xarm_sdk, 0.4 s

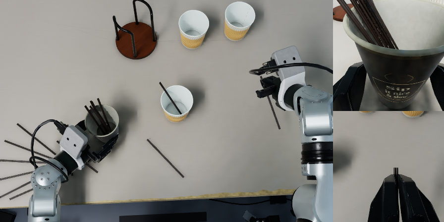R 413 -223 119, 60 35 -72, 40 -91 -11, 3. L 328 124 41, 74 -63 -26, -65 -76 1, 61. Camera 65 -18 939, 32 0 -95, 1 -100 0
right.set_servo_cartesian([413.4, -223.2, 119.3, -171.1, -43.2, 17.4])
right.set_gripper_position(31)
left.set_servo_cartesian([328.0, 124.1, 41.4, 177.6, -75.1, -37.9])
left.set_gripper_position(634)

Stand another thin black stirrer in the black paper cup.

right.set_servo_cartesian([443.6, -128.9, 185.0, -161.4, -58.8, 18.2])
right.set_gripper_position(0)
left.set_servo_cartesian([327.9, 124.3, 41.4, 177.6, -75.1, -37.9])
left.set_gripper_position(604)
